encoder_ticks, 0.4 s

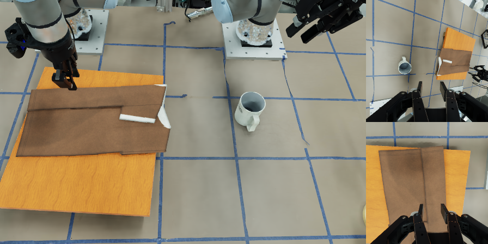R joints 89 -99 120 -112 -90 88, 403 -248 197, -1 -1 -100, -100 0 1, 43. L joints -71 -83 -85 -111 66 15, 449 277 429, -2 -43 -90, 12 -90 42, 43. Camera 869 5 799, -49 7 -87, 2 100 7
3057,921,3417,774,1024,3054,43,1243,1098,1077,785,2802,2220,43

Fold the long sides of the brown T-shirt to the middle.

3057,921,3417,774,1024,3054,43,1290,1119,1087,738,2786,2341,43
